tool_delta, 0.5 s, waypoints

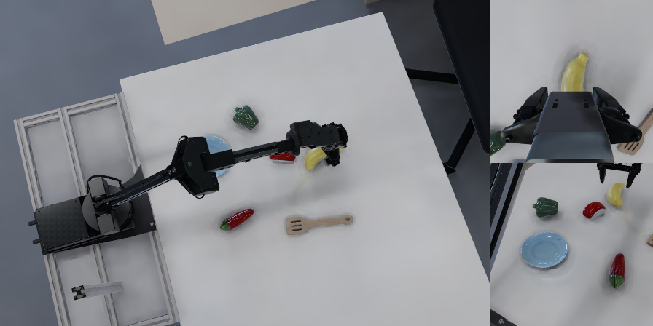R 166 1397 253, 2 100 1, 49 0 -87, 55. Camera 1452, 0 99 16, 100 0 0

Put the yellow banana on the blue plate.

R496502537500500500501
